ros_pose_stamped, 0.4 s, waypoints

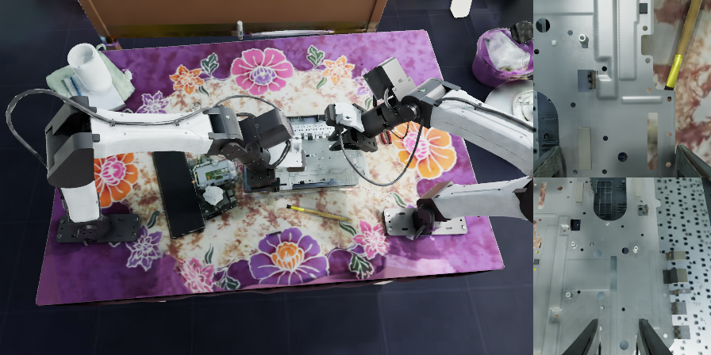R 162 -176 133, -4 66 -75, 100 4 -1, 23. L 98 -33 92, -1 -39 -92, -100 -4 3, 65. Camera -222 -11 853, 38 0 -92, -2 -100 -1
right_pose: {position: {x: 0.1622, y: -0.1760, z: 0.1326}, orientation: {x: -0.648, y: -0.674, z: -0.240, w: 0.260}}
right_gripper: {position: 0.0229}
left_pose: {position: {x: 0.0982, y: -0.0329, z: 0.0924}, orientation: {x: 0.709, y: -0.676, z: 0.135, w: 0.149}}
left_gripper: {position: 0.0650}

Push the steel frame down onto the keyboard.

right_pose: {position: {x: 0.1623, y: -0.1762, z: 0.1326}, orientation: {x: -0.649, y: -0.674, z: -0.239, w: 0.260}}
right_gripper: {position: 0.0221}
left_pose: {position: {x: 0.1004, y: -0.0227, z: 0.0814}, orientation: {x: 0.713, y: -0.677, z: 0.130, w: 0.128}}
left_gripper: {position: 0.0241}
